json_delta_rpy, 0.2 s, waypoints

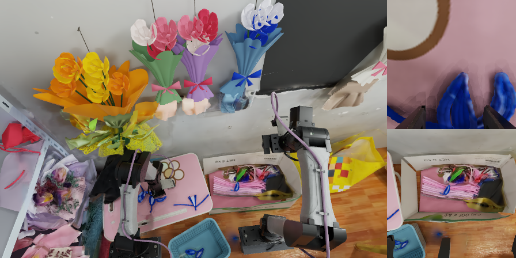R 272 -324 771, 44 -1 -90, -2 -100 0, 90. L 290 206 307, 1 1 -100, -96 -28 -1, 44. Camera -93 12 1455, 57 -3 -82, -10 -99 -3

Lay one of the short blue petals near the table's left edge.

{"right": {"position": {"x": -0.1, "y": 0.1, "z": 0.0}}, "left": {"position": {"x": -2.9, "y": 1.8, "z": -1.4}, "rotation": {"roll": 0.1, "pitch": 0.6, "yaw": 0.6}, "grip": 0.50}}
